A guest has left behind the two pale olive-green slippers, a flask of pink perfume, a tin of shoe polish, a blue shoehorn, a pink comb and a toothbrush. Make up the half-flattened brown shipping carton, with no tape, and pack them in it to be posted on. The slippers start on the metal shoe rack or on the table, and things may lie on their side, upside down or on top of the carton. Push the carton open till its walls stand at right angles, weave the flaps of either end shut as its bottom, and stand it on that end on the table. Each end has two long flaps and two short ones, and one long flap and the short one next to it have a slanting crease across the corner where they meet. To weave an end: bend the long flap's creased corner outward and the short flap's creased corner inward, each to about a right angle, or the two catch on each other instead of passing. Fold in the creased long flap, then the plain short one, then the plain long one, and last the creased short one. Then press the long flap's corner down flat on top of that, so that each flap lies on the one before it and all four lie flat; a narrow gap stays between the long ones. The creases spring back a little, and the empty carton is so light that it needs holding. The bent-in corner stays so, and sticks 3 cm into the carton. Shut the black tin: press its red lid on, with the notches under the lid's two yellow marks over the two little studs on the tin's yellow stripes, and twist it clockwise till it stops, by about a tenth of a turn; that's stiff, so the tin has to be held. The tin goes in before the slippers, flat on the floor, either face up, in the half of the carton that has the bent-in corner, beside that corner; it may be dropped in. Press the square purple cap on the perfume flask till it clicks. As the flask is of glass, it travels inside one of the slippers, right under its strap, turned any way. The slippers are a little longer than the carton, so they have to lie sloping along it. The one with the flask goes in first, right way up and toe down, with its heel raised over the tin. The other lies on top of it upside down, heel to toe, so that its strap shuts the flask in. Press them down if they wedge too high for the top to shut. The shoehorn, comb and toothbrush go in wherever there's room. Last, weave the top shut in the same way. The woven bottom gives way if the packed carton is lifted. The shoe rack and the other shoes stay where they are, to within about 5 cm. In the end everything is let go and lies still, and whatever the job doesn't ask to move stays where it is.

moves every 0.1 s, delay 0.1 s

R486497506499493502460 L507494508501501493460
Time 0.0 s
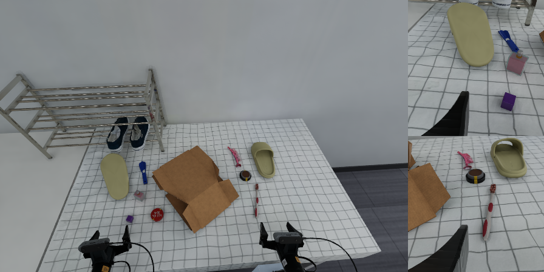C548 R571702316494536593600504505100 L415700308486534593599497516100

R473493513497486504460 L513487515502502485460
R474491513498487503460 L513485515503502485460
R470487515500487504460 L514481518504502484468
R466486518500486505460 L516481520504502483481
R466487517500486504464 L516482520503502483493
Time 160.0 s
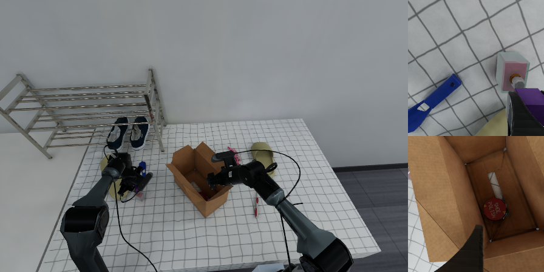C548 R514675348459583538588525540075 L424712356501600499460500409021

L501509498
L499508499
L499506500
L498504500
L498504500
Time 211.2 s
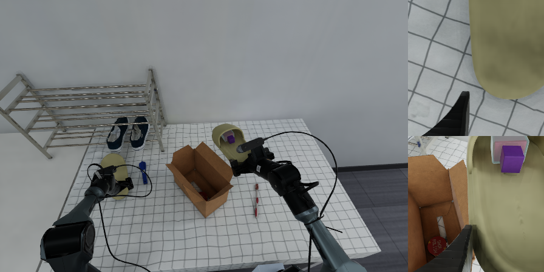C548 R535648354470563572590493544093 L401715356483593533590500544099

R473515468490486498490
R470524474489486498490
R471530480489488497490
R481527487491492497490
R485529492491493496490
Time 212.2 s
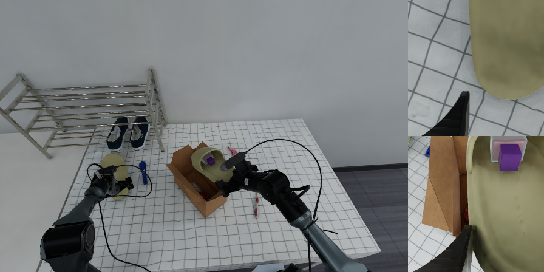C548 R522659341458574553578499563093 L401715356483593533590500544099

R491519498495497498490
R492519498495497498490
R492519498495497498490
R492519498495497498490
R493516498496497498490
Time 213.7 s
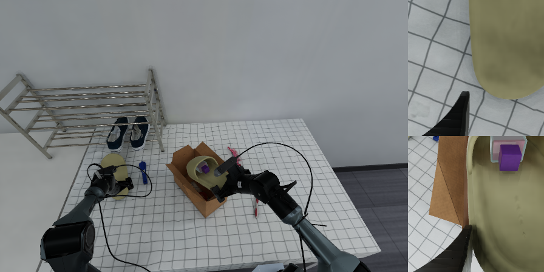C548 R518666339458578546575501567093 L401715356483593533590500544099

hold
hold
R496512507497500497490
R492524513494500494490
R489532517492500492490
R487533518492501491490
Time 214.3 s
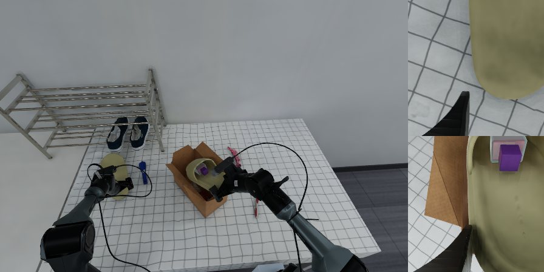C548 R516673342462583540574502567093 L401715356483593533590500544099

R488530517492501491490
R489529515492501492490
R490528514493500493490
R491526512493500493490
R494516508496500495490
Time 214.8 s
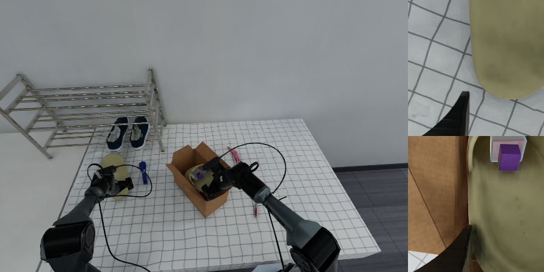C548 R511688348471591530575502567093 L401715356483593533590500544099

R495513507497500496490
R496511507498500496490
R496509507498500496490
R497509505498500497490
R498508503
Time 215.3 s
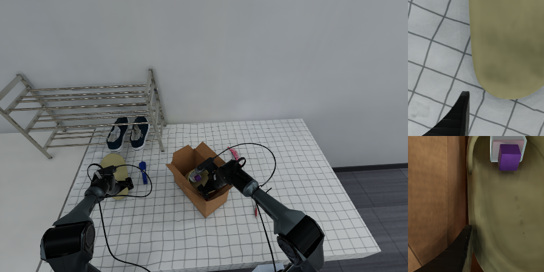C548 R508694351475593526574501567093 L401715356483593533590500544099

R498506502
R498504502
R499504502
R500506501
R500508500
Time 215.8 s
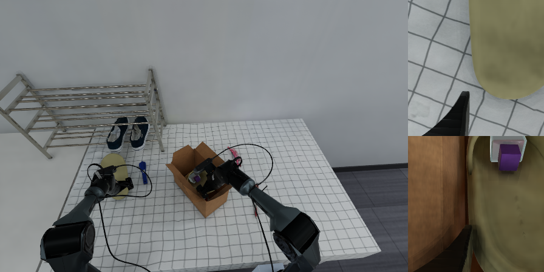C548 R508697352475593526574501567093 L401715356483593533590500544099

R501507499
R501504499
R502503498
R502503498
R502503498
R502503498
R501503498
R501502498
R501502498
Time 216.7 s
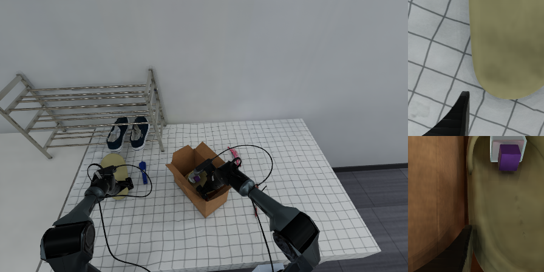C548 R507698353475593527575501567093 L401715356483593533590500544099

R501502498
R502502498
R502502498
R501502498
R501502499
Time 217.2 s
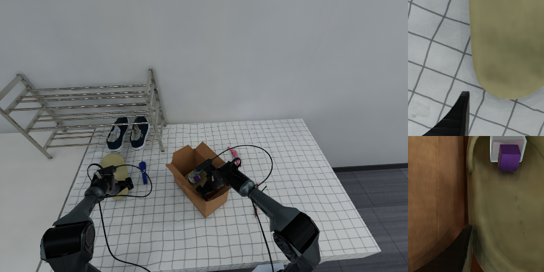C548 R508698352475593527575501566093 L401715356483593533590500544099

R501502499
R501502499
R501502499
R501502499
R501502499
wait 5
R501501499500500500514
R501501499500500500508
R500501499500500500507
R500502499500500500505
R500502499499500500505
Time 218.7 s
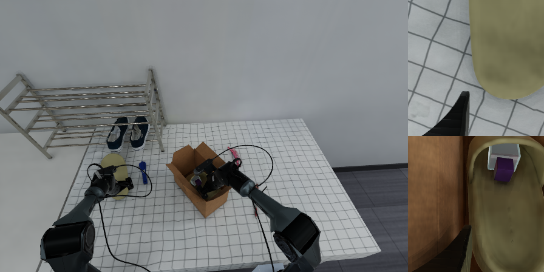C548 R508698353475593528575500566094 L401715356483593533590500544099

R500502499499500500505
R500502499499500500505
R500502499499500499505
R499488500500500500505
R498473501
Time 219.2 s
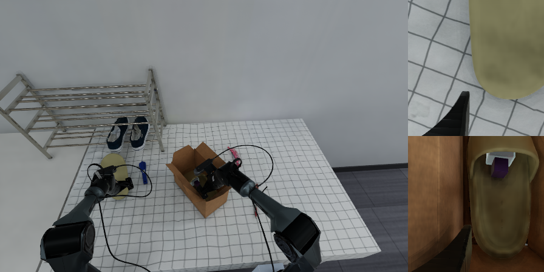C548 R508697353475593528575500566095 L401715356483593533590500544099

R496454503505500504500
R495438505510500508500
R494448507510501509500
R495462506508501507500
R497478504505501504500
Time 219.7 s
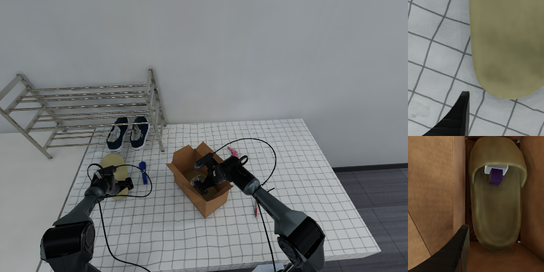C548 R507685353472591531574500567099 L401715356483593533590500544099

R497483503503501503500
R497483504503501504500
R497483504504500504500
R497486503503500503500
R498490502502500502500
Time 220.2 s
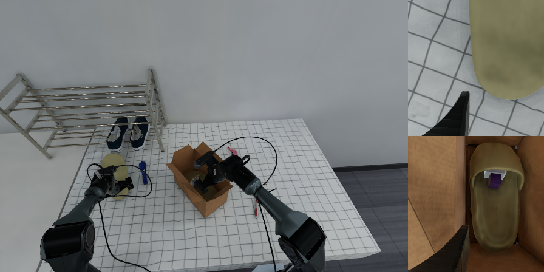C548 R507683353471590533574500567099 L401715356483593533590500544099

R498494502
hold
hold
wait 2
L497508506499499499500
L494515511499499498500
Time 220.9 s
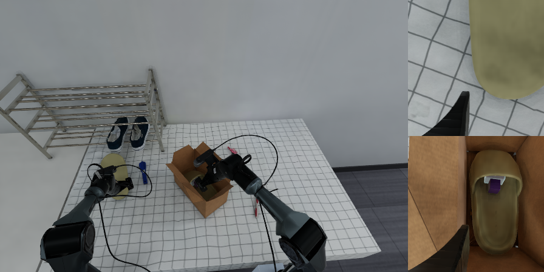C548 R506681354470589534574500567099 L401715356483593533590501544099

L493519514499499497500
L495515513
L497513512
L497512510
L498511509
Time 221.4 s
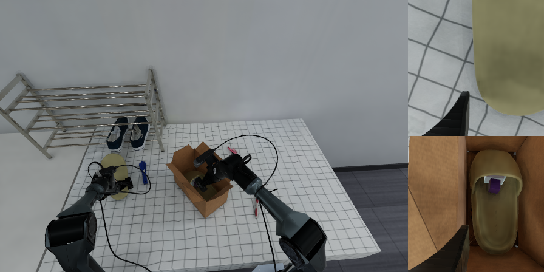C548 R506681354470589534574500567099 L398722359485594531589499545099

L498509508
L498508507
L498508507
L498509507
L499509507
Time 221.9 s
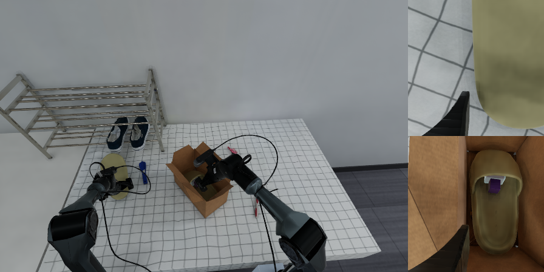C548 R506681354470589534574500567099 L398725360485594531589499545099

L499506506
L499503505
L499501504
L499501504
L499501504
L500501503
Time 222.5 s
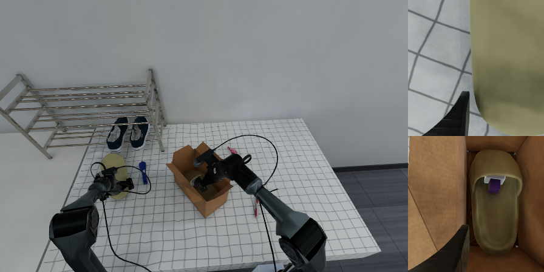C548 R506681354470589534574500567099 L397727361486594531589499545099

hold
hold
L500500500500500499460
L500500500500500499460
L500500500500500499460
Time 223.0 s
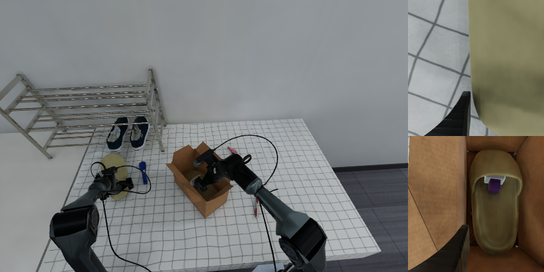C548 R506681354470589534574500567099 L397727362486594532589498545097

L500500500500500500460
L500500500500500500460
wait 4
L500478500
L500455500
L500458500
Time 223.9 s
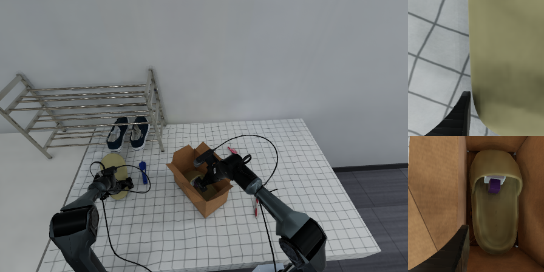C548 R506681354470589534574500567099 L397723361486594530589498545097

L500471500
L501488498
L501495498
L501494498
L500494499
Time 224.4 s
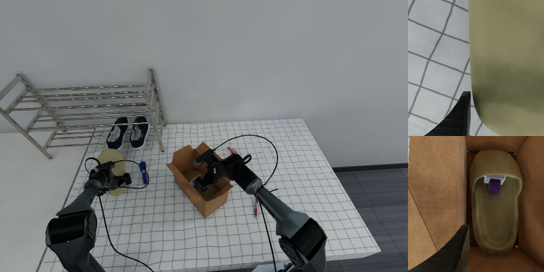C548 R506681354470589534574500567099 L397717362486594531589498545097

L500495499
L500497500
L500498500
hold
hold
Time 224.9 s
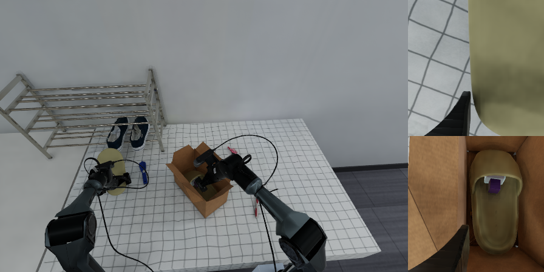C548 R506681354470589534574500567099 L397716362486594531589498545097

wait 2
R502491485498501507460 L508484497501508501490
R504481471496503514460 L517468494502516502490
R505474460494503519460 L523457491504522503490
R504470456494503521475 L527454489504524503490
R503472455494502521488 L529456487505524504490
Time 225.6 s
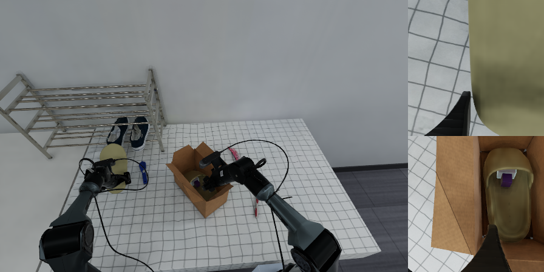C548 R508673343456585530575517563043 L403703359490592537596499527097

R503473455494502521500 L529459485504524504490
R503474455495502521500 L528461484505524504490
R503475455495502521500 L528463482505524504490
R502477456496501521500 L527465482505523504490
R502479458496501520500 L526467481505522504490
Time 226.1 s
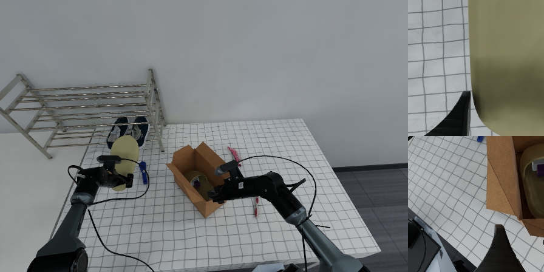C548 R510661324433570525568544558041 L414686353499589546600504495097

R501485470497501515500 L519477486504516503490
R501486471498501516500 L519477485504517503490
R501486468498501517500 L521475483505518503490
R501490474498500514500 L518481486504515502490
R501491473498501515500 L519480485505516503490
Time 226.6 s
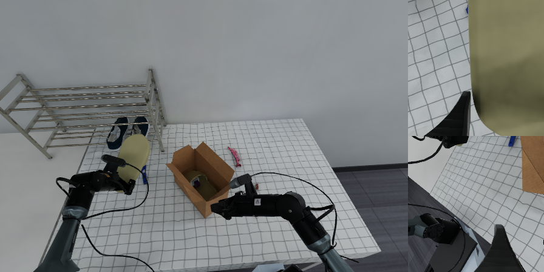C548 R510654310419554522557561556041 L421676345506586550595511470097

R502494469498501518500 L521480483505518503490
R503507467498502520500 L524480481506521504490
R504519470499503521500 L525482480506523504490
R503518483499503515500 L518489487504516503490
R502510494500503508500 L518493488504516503490
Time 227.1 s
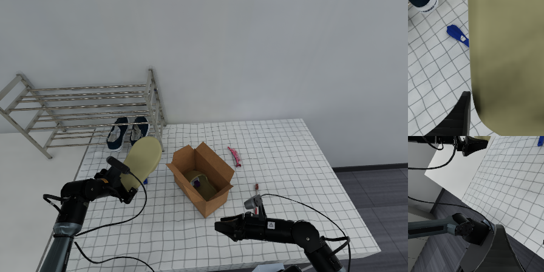C548 R512657297408534522540575553041 L429668339515582555583520448097

R501502501501502503500 L520495488504518503490
R501502502 L524497486505522504490
R500503501 L526499486505523505490
R500503501 L526503488505523505490
R500502501 L526506490504523505490
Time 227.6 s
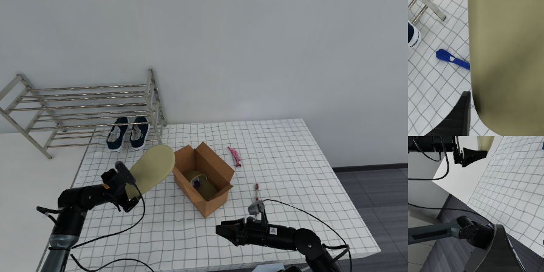C548 R512657298408531524540575552041 L437665334524580556564530429097

L526508493505523505490
L526509495505523505490
L526509495507522505490
L526509496507522504490
L525509495508522504490
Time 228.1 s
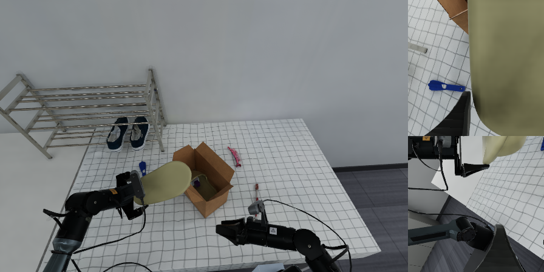C548 R512657298408531525540575552041 L447668330535579551534540415097

L525509495508522504490
L525509494508522504490
L525509493508521504490
L518507496506514502490
L516506496505512501490
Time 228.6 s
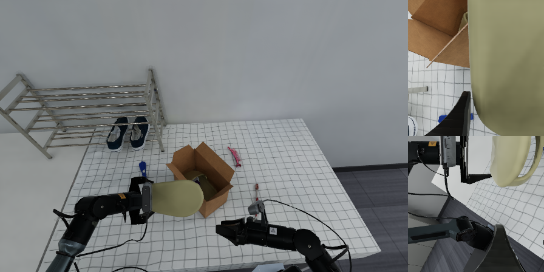C548 R512657298408531525540575552041 L456672327544577547504550414097

L515506496505512501490
L515506495505512501490
L511505497503508501490
L510504497503507500490
L510504497503506500490
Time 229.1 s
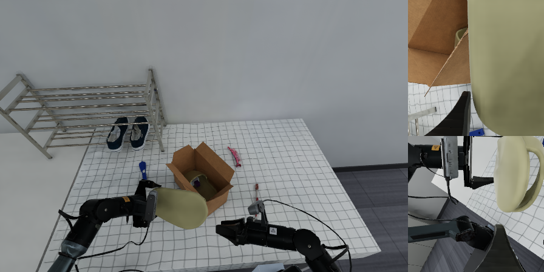C548 R512657298408531525540575552041 L460673325548575545490556418097

L510505496503507500490
L510505496503507500490
L510506497503507500490
L509505498502505500490
L507503499
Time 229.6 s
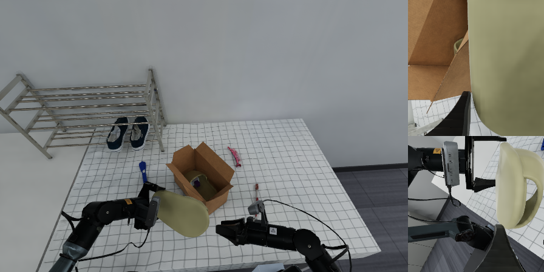C548 R512657298408531525540575552041 L462674323551574544480560422097

L504502500
L503503501
L503503501
L502503501
L502502501
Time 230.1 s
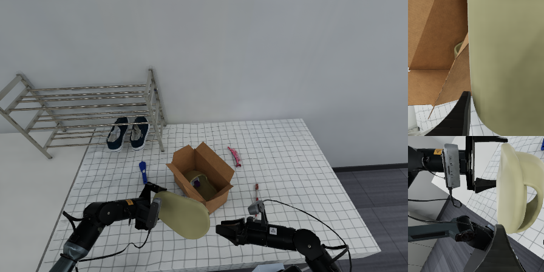C548 R512657298408531525540575552041 L463674323552574544479560423097

L502502500
L501502500
hold
hold
hold
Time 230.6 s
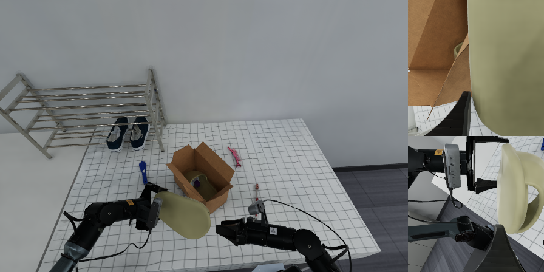C548 R512657298408531525539575552041 L463675323552573543480560423097

hold
R492506503499501501500
R485511505
R483513508
R488512510
R489510509
R489508507
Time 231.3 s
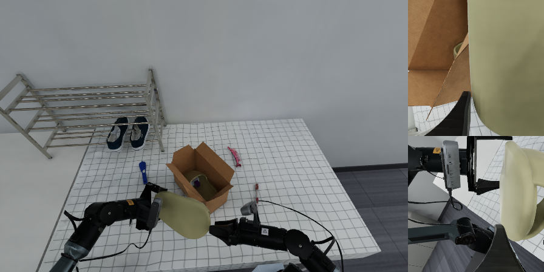C548 R507660299408530525539576552041 L463675323552574543480560422097

R489507506
R491506505
R492505504
R492505504
R492506505
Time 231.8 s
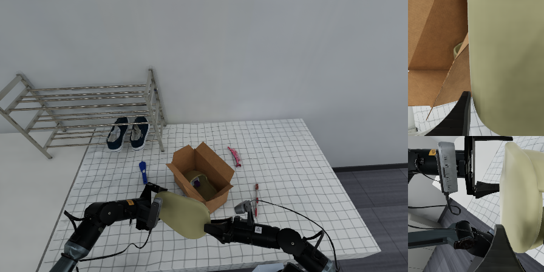C548 R503662300408529525538576552041 L463675323552574543480560422097

R492505504
R495504503
R497503502
R499503502
R499503502
